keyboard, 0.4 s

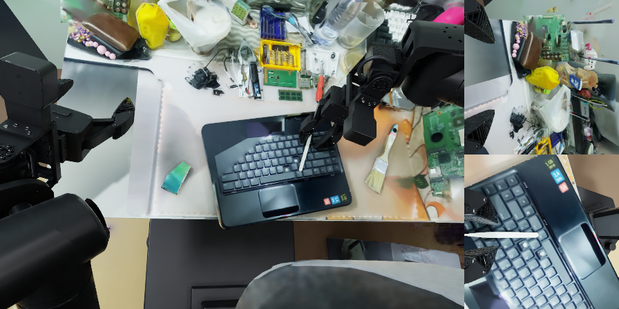R 330 665 197, -10 95 -31, -95 0 32, 31. L -127 529 234, 22 59 77, 97 -2 -26, 92. Camera 707, 19 95 23, 98 -20 0

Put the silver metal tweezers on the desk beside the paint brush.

R> f2 x31
